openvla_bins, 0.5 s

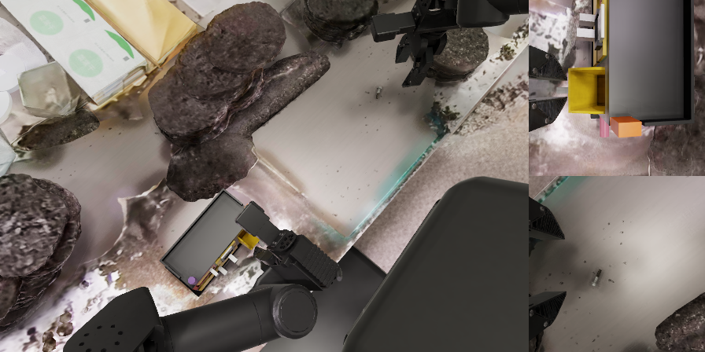R 330 -251 929, 1 31 95, -14 -94 31, 61. L 0 156 867, -29 7 95, 63 -74 25, 22. Camera 946, 0 -31 -95

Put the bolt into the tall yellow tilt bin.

128 128 128 128 128 128 141 131 127 117 128 128 128 51
